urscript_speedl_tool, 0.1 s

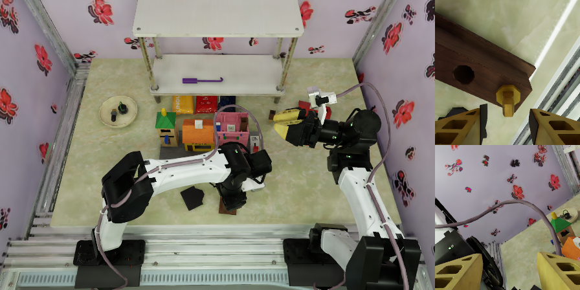R 149 610 405, -98 -3 19, 15 50 85, 42. L 39 869 308, 0 100 0, 39 0 -92, 35. Camera 952, 0 87 49, 100 0 0

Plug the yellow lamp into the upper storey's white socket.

speedl(in_tool([0.000, 0.000, 0.000, 0.00, 0.00, 0.00]), a=5) # right
rq_move(141) # right
speedl(in_tool([-0.001, 0.001, 0.029, 0.00, 0.00, 0.00]), a=5) # left
rq_move(162) # left
